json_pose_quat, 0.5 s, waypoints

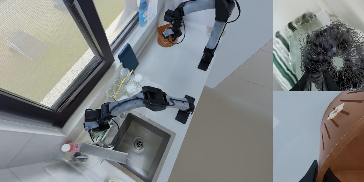R 303 -260 73, -1 0 -100, 76 -65 -1, 6. L 435 613 44, 26 41 -88, 82 -57 -3, 16. Camera 124 560 818, 27 -33 -91, -87 -49 -8
{"right": {"position": [0.303, -0.260, 0.073], "rotation": [0.003, -0.909, -0.417, 0.003], "gripper": 0.006}, "left": {"position": [0.435, 0.613, 0.044], "rotation": [0.127, -0.860, -0.445, -0.214], "gripper": 0.016}}

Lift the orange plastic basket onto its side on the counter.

{"right": {"gripper": 0.000}, "left": {"position": [0.438, 0.595, 0.027], "rotation": [0.101, -0.878, -0.424, -0.198], "gripper": 0.000}}
